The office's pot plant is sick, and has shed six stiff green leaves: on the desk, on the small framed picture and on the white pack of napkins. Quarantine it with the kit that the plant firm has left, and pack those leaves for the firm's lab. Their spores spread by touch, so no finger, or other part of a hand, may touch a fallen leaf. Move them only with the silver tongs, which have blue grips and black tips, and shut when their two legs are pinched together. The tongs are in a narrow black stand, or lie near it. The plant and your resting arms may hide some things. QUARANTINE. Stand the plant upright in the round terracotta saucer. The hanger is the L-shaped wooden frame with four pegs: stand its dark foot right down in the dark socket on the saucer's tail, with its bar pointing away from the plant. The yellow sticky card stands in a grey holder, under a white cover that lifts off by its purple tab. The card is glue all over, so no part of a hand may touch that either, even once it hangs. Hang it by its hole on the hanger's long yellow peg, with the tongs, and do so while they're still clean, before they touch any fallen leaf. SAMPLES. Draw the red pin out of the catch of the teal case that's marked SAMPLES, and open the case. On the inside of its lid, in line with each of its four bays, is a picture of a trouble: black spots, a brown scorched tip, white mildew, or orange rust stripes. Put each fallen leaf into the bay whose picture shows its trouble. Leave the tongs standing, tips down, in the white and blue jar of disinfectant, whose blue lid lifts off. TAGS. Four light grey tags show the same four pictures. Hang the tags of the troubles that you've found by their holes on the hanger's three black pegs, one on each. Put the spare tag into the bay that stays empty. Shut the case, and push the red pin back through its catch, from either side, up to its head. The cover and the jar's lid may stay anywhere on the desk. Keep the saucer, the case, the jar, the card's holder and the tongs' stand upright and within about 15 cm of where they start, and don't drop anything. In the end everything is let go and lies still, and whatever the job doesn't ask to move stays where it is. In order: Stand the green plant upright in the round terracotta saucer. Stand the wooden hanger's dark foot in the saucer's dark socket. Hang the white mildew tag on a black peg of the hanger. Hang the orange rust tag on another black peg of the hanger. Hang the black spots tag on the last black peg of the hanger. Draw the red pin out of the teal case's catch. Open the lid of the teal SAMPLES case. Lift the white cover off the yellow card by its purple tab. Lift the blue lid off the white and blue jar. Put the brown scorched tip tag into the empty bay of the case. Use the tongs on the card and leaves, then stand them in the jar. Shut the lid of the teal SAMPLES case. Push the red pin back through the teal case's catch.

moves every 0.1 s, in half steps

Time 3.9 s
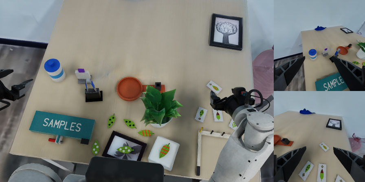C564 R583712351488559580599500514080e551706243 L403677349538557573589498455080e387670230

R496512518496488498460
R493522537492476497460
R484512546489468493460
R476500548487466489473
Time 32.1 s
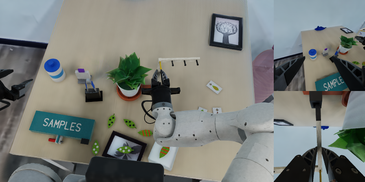C564 R522706374498511599400498498012e584651296 L403677349538557573589498455080e387670230

R510544479488502497490
R508544479488500497490
R508544479488500495490
R508544479490502495490
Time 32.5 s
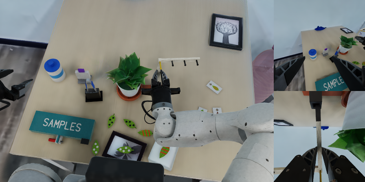C564 R522706374498511599400498498012e584651296 L403677349538557573589498455080e387670230

R510542481490502495490
R508542481490500497490
R508542479490500497490
R508542479490502495490
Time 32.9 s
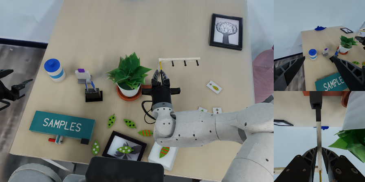C564 R522706374498511599400498498012e584651296 L403677349538557573589498455080e387670230

R508542481488502495490
R506542481488500495490
R506540481490500497490
R508540479490500497490
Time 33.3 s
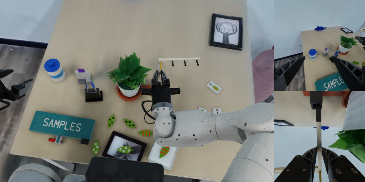C564 R522707374498512599400498498012e584651296 L403677349538557573589498455080e387670230

R508540479490502497490
R508540479490502497490
R506540481490500497490
R506540481490500497490
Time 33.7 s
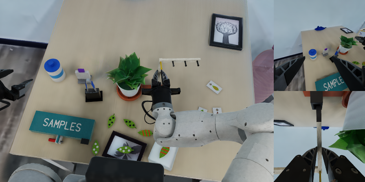C564 R522707374498512599400498498012e584651296 L403677349538557573589498455080e387670230

R500500500500500500490
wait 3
R500480498
R502458498
R504460498498500500490
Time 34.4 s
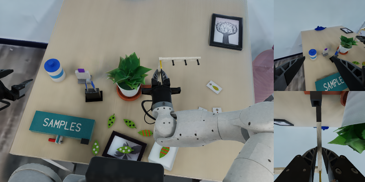C564 R522703373498513599400498498012e585649295 L403677349538557573589498455080e387670230

R508476497498500498490
R506488496496500498490e519498484
R505490494496500498490e519500484
R509494491494500499490
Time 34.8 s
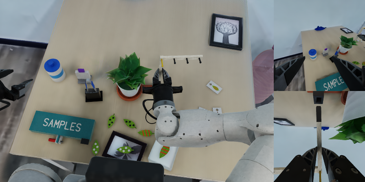C564 R523701371498517599400500498012e588647294 L403677349538557573589498455080e387670230

R506496496
R504492502
R500496500
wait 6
R500504504
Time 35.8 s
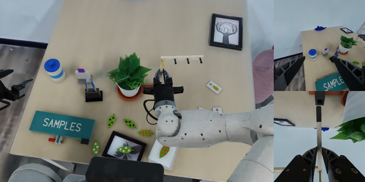C564 R524700371498518598400500498012e589647293 L403677349538557573589498455080e387670230

R500512504
R498516502
R496518498
R498520498
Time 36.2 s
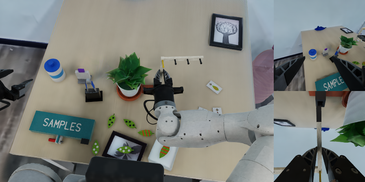C564 R524703372498517598400500498012e588648293 L403677349538557573589498455080e387670230

R498522498
R498526498e498526494
R496528498e498530494
R502530498
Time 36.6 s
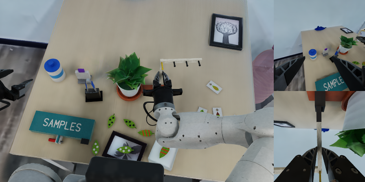C564 R524706372498517599400500498012e588652293 L403677349538557573589498455080e387670230

R500524498
R498524496
R498524494
R497528492
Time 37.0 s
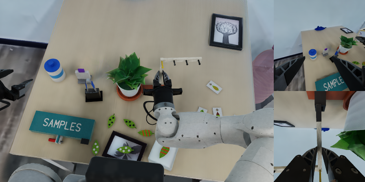C564 R524707373498515599400499498012e587653293 L403677349538557573589498455080e387670230

R499532490
R499536488
R499540486494500499490e499526492
R499540486492500499490e501524490
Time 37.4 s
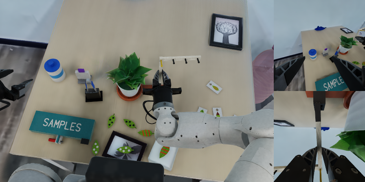C564 R523707374498513599400499498012e587655292 L403677349538557573589498455080e387670230

R503540484492500499490
R502540482490500499490
R504540482490500499490
R504540482490500497490
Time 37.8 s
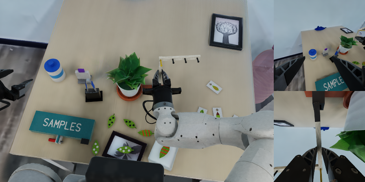C564 R523707374498513599400498498012e587655292 L403677349538557573589498455080e387670230

R502540482490500497490
R502540482490500497490
R504540482490500497490
R504540482490500497490
R502540482490500497490
R502540482490500497490
R504540482490500497490
R504540482490500497490
R502540482490500497490
R500500500500500500490
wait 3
R500480498
R500456498
R501456492496500498490
